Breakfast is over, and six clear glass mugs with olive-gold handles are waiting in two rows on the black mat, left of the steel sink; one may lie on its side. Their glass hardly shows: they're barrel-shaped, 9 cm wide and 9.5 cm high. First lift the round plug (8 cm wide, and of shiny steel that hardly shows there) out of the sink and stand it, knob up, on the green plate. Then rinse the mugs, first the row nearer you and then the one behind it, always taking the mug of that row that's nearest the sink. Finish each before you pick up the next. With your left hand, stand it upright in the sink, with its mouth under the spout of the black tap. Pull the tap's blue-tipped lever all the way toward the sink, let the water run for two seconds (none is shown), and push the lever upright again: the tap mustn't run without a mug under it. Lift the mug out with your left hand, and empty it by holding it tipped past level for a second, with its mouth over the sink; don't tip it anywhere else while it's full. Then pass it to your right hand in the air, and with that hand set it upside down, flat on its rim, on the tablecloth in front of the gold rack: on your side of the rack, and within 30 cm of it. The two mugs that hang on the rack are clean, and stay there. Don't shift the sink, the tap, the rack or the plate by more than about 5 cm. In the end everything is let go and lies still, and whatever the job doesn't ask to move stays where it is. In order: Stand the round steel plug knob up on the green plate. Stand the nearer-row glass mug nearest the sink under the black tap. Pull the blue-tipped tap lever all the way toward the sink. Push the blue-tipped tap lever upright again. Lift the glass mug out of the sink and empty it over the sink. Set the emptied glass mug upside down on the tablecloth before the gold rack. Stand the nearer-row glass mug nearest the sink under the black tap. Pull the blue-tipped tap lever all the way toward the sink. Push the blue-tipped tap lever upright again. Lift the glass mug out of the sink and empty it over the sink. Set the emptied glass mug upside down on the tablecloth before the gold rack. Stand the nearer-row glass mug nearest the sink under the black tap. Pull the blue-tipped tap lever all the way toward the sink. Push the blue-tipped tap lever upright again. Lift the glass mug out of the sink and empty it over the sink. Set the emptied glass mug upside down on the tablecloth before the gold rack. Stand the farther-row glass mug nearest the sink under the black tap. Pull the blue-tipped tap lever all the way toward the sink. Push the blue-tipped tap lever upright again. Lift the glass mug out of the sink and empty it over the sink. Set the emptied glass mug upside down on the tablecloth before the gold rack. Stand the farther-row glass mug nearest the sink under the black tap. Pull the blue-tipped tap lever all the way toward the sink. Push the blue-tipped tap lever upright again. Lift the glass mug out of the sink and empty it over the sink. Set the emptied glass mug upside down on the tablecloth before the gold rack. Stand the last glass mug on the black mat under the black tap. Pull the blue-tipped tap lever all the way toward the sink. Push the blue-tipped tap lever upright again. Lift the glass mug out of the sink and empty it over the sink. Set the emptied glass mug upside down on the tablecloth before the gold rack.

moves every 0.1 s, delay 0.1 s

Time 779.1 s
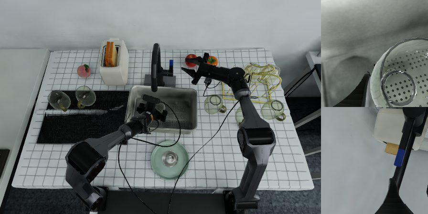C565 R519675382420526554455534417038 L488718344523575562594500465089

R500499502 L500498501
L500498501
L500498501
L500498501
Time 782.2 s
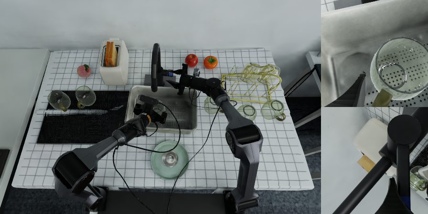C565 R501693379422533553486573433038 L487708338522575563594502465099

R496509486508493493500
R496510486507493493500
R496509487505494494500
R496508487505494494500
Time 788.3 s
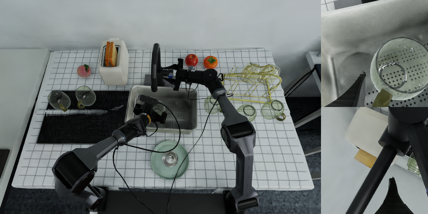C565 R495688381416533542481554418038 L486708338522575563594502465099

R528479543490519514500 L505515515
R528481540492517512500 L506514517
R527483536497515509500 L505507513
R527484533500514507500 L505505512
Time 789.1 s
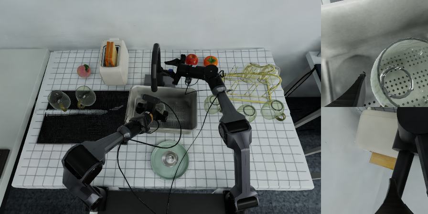C565 R496687388416530544467534412038 L488715342521575562594503465099

R527482529502513505500 L504505510
R527482529503513505500 L504505510
R526482528504512505500 L504503508
R526482528504512504500 L504501507
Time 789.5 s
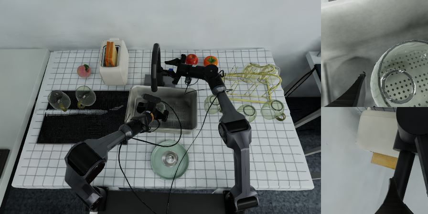C565 R496687388416530544465532412038 L488717344521575562594503465099

R524484525504511504500 L503500506
R518488519503509503500 L503500506
R511492513502506502500 L503500505
R508494508502504500500 L503500505
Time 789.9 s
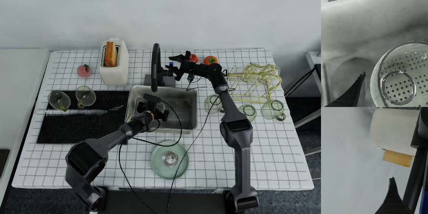C565 R501684393418526551458532415038 L489717344521575562594503465099

R506496505502503500500 L502500504
R504498503 L501500503
R503498502
R503498502
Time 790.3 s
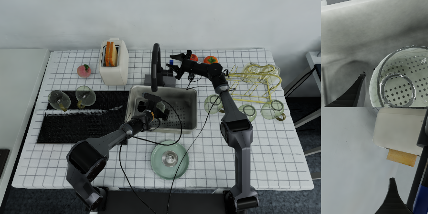C565 R502683394419525553456532416038 L489717345522575563594502465099

R503499502
R502498502
R503499502
R502499502
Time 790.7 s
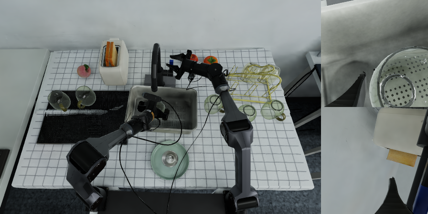C565 R502683394419525553456533417038 L489717345522575563594502465099

R502499501
R502499501
R502499501
R502499501
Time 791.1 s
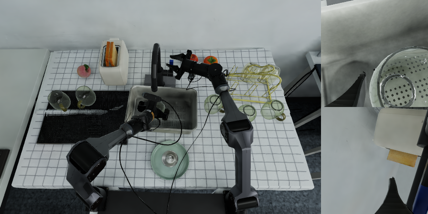C565 R502683394419526553455533417038 L489717345522575563594502465099

R502499501
R502499501500500500527 L500500500500500500460
R502499501500500500527 L500500500500500500460
R498500498499498500513 L500500500500500500460
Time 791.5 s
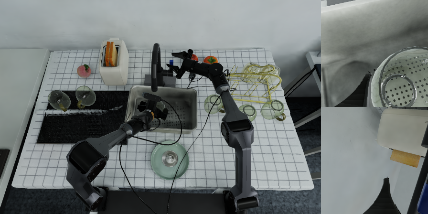C565 R504683396421525556453534418058 L489717345522575563594502465087

R492502494499497500500 L500500500500500500460
R492502494499497500500 L500500500500500500460
R492503494499497500500
R493502493499497500500 L500497500
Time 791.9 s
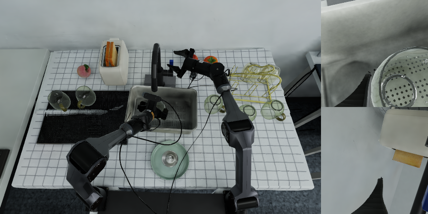C565 R505682396421525556453534419065 L489717345522575563594502465087

R494501493499497500500 L500494500501500499490
R497501491499497500500 L500490501500498497490
R500500489499497500500 L501487501498497495490
R505498486 L501483502496495492490
R507496484 L501479502495494489490
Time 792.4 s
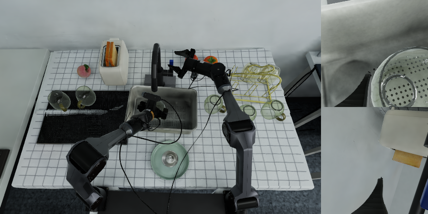C565 R506682395422525557453535419065 L489716346523576561594499467087

R510495480499498499500 L501478503494492486490
R509494475499497498500 L501478505493491484490
R509493471499496497500 L502478506492490483490
R509493469499496496500 L503479506492490482490
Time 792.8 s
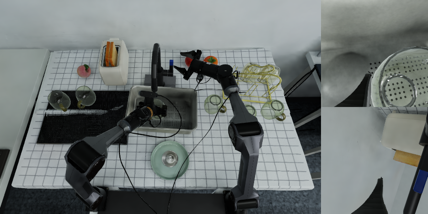C565 R513680391423527558452536420065 L489715346526579555596484477087

R509494466498496494500 L505480505491490481490
R510495463498497491500 L507481504490491481490
R509497461498497489535 L512480502489492481490
R509497459497497488535 L514480500488493480490
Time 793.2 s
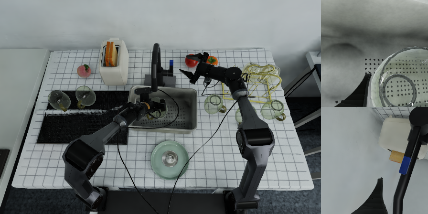C565 R519676383426533559454539420072 L489711348534581547593465493087

R509498458497498487520 L517480497486493480490
R509500457496498487500 L519480495485494480490
R508501457497498487500 L520479494485495479490
R507502457497498487500 L521479492485496479490
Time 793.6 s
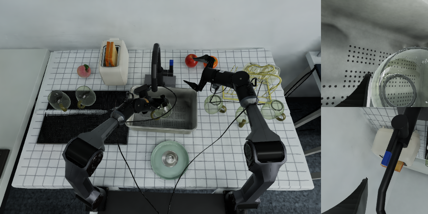C565 R524673371432544558460545420099 L493708347546581536585448509087

R506502456497498487500 L522479491485497479490
R506503456497499488500 L522479491484497479490
R505503456497499488500 L522479490484497479490
R504504456497499488500 L522479489484497479490
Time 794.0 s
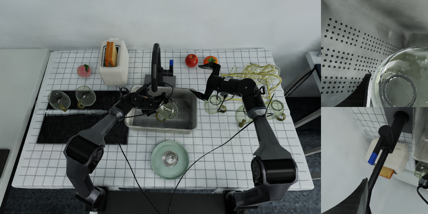C565 R530671358439553559465549420099 L498705345560576523572435525087

R503503456497498488500 L523478488484497479490
R504504456497498488500 L523477487483497479490
R504505455497498488500 L524476487483497479490
R504506454497498488500 L525475485482498479490
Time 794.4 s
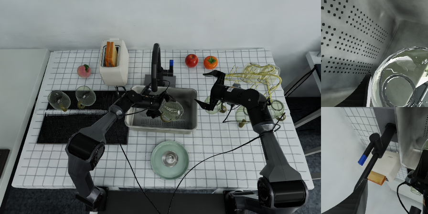C565 R533668346448560560471554421099 L503702343573567514558430541087

R504507454497498488500 L527472484482497478490
R505507454497498488500 L528470483482497478490
R506508455496498488500 L529467481481497478490
R507508456496498488500 L531467477480497479490
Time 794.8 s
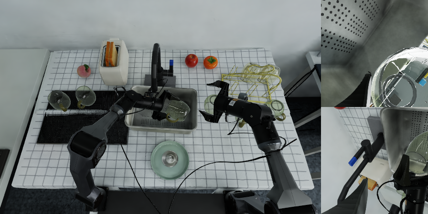C565 R536667333456566561477557422099 L509698340584554506541430558087

R506509462496498490500 L531467475481498480490
R504509469497499492500 L529468477483498482490
R503510475497499493500 L524468480486499484490
R501510482496498495500 L517473484490500488490
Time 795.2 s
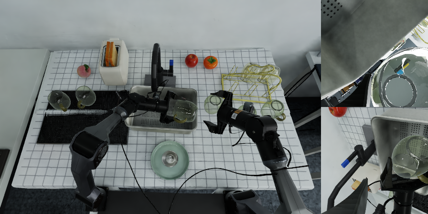C565 R539666323463570562481559422099 L516693336591542503527437572087

R500510485496498496500 L514474485492501490490
R499510486496498496500 L513474486493501490490
R499509486497498496500 L513473485494501490490
R498509487497498497500 L512473485495501490490
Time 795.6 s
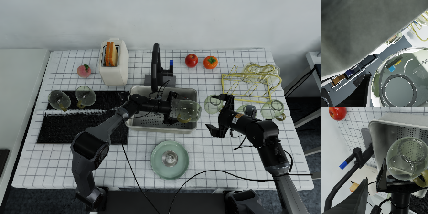C565 R540666320466571562483560422099 L519691335593537502521441578087

R498510488497498497500 L511474486495502491490
R498510489496498497500 L509474487496502492490
R498510489496497497500 L509473488497502492490
R498510489496497497500 L510471487497502491490
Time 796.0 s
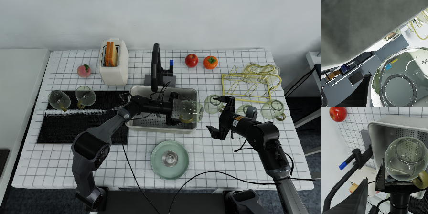C565 R541666318467571562483560422099 L521690334594534501519445581087

R498509490497497497500 L509471488498502491490
R497509491497498498500 L507473489499502492490
R497510492497498498500 L506475489499502493490
R497510493496498498500 L505476490500502493490
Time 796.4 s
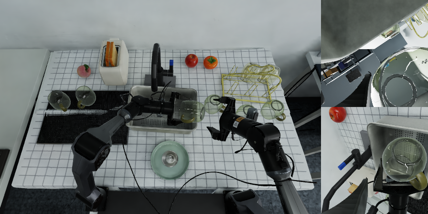C565 R541666318467571562484560422099 L522689333595532501517446583087

R496509493496497498500 L505477490500502494490
R496509493497497498500 L504477490500502494490
R497508495497498498500 L504481491500502495490
R499506497 L502488494499502496490
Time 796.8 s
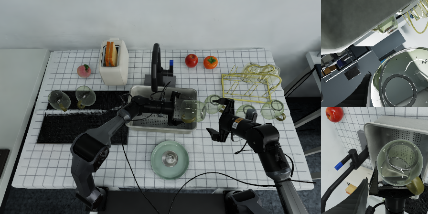C565 R540667316467573560486559421099 L523685332596529501516446582087

R500503498 L501495497
R499502499
hold
hold
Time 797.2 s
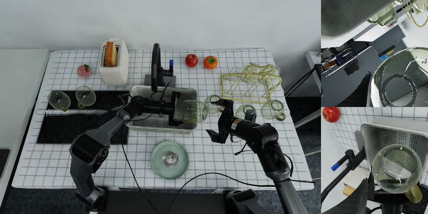C565 R540668316467574559487558420099 L523682331596527499515446583087

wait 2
R499503503
R497506505
R492514512499500500500
R489519518
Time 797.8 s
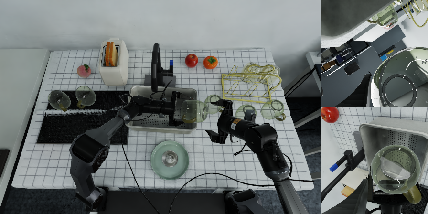C565 R540669316467575558487557419099 L523682331596527499515446583087

R491515516
R492513515500500501500
R492511514
R491511514
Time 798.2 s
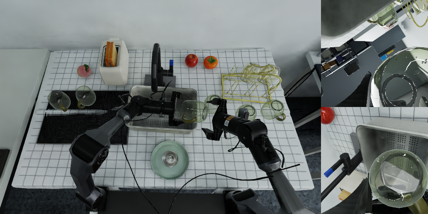C565 R537675320468576557487556418099 L523682331596527499515446583087

R492509511
R493507510
R494506509
R495505508
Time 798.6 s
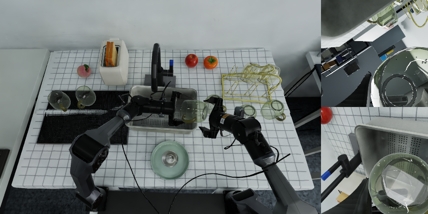C565 R535679323468576556488556418099 L523682331596527499515446583087

R495505508
R496504507
R496504507
R496503506
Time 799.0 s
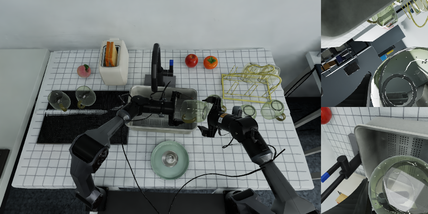C565 R535681324468576556488556418099 L523682331596527499515446583087

R496502505
R497501504
R497500504501500501460
R498499504501500501460
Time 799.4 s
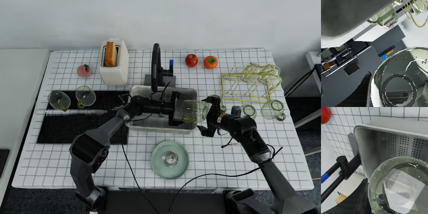C565 R534681325468576557487556418091 L523683330596527499516446583087

R497501502500500501460
R498501501500499500460
R498501501500499500460
R498500501500500500460
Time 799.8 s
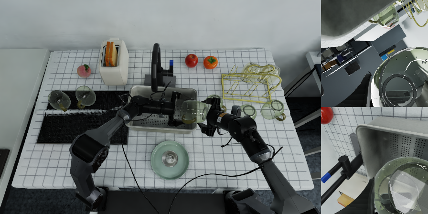C565 R534681325468575557487557419083 L523683330596527499516446583087

R498500501
hold
hold
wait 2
L501499500500500500514
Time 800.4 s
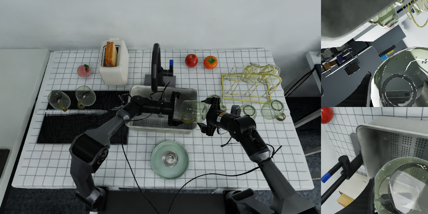C565 R534681326468575557487557419083 L523683331596527499516446583087

L501499500500500500514
L501499500500500500511
R501497500 L501502499
R501497500 L500502499
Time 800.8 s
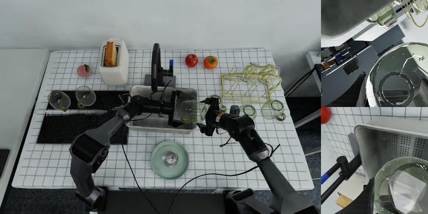C565 R533682326468576557487556418083 L523682331597526499515446583099

R501497500 L500502499
R504495499 L497502499
R507494499 L494503499
R515493496502498499490 L486500495502499502500
R523491494502496497490 L479497491503499503500
R531491492504493493490 L470498484506498506500
R535490492505491491490 L463502480508497508500
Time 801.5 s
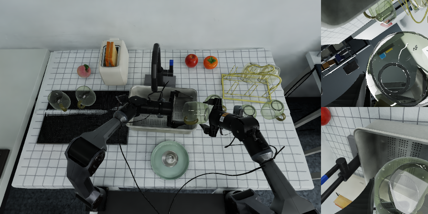C565 R538682324468577555491555417083 L520678328597525501514444582099

R529490495505493493490 L468509481507498509500
R528490497506492493490 L468514479508498511500
R529492498507491492490 L466517477510498512500
R529493498507490492490 L464518477511498513500
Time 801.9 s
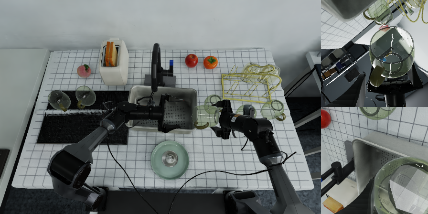C565 R547682321470579553504557418083 L510674322595529507514438577099

R532495498507489491490 L461520480513498515500
R534496498507488490490 L457523483513499517500
R529496498507490491490 L462523488511499515500
R530497498507490490490 L460524494511500517500
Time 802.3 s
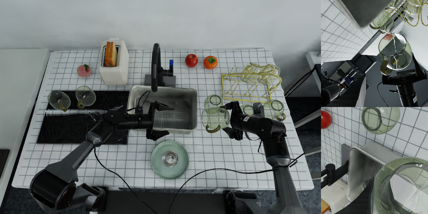C565 R557683320471580552521558422083 L499674315591538514519429568099

R534498498507489489490 L456525499512501519500
R529498499506491491490 L463524500510502517500
R529499499506490491490 L461524503509502517500
R531501499506489490490 L459524504508504518500
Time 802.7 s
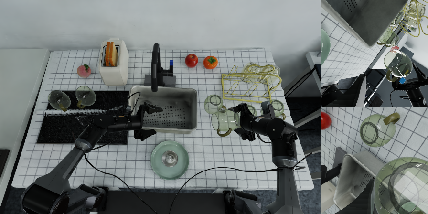C565 R567684319474581553536559427083 L488676315585548522528423558099

R529501500505490491490 L463523503507504517500
R530504500505490490490 L461522505507504518500
R532505500505489490490 L458519507509504519500
R530504500505490491490 L461516507508504517500
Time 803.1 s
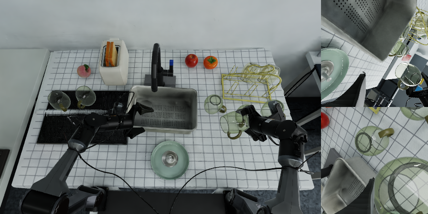C565 R576685318477582553551557435083 L478679318578558526541423550099

R531505500505489491490 L459516508508504518500
R533506500505489490490 L457517508508504519500
R530506500505490491490 L460516507507504517500
R532507501505489490490 L458516508507504518500
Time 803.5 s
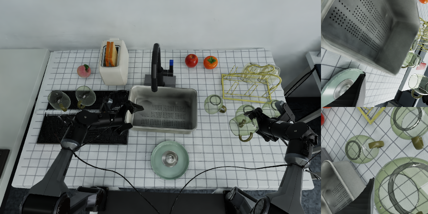C565 R586688317479582553564552444083 L466681322568566531553426541100

R534507501505489489490 L456516509507504519500
R532506502505490490490 L460516508506504517500
R533506503506490489490 L458518509506504518500
R537507504507489488490 L456519510506504519500
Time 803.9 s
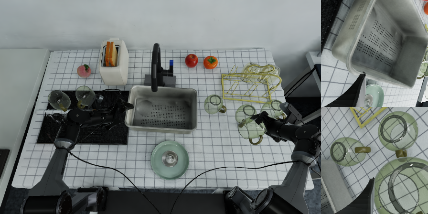C565 R595692316481583552576546455083 L455682325558572538565431532100

R535505505508491489490 L459519510505504518500
R537506506508490488490 L458521511504504518500
R538507506508490488490 L455522513505503518500
R536506506507491488490 L456521514505503517500
